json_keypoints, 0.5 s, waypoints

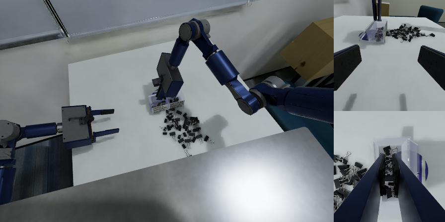R 537 -86 88, 0 31 -95, 100 0 0, 8. L 464 124 85, 11 -93 -35, -99 -12 0, 86. Base. Head -14 58. Camera 117 -14 655, 51 -13 -85, -25 -97 0
{"right": {"points": [536.3, -123.9, 201.6, 522.5, -86.2, 87.7, 551.0, -86.1, 87.8]}, "left": {"points": [450.0, 235.4, 127.7, 411.2, 117.5, 85.3, 516.4, 130.3, 85.7]}, "base": [0.0, 0.0, 0.000], "head": [-0.245, 1.012]}

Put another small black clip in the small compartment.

{"right": {"points": [548.5, -125.5, 182.9, 538.2, -85.5, 69.8, 559.4, -85.5, 69.8]}, "left": {"points": [450.1, 235.6, 127.6, 411.4, 117.7, 85.1, 516.6, 130.7, 85.4]}, "head": [-0.244, 1.010]}
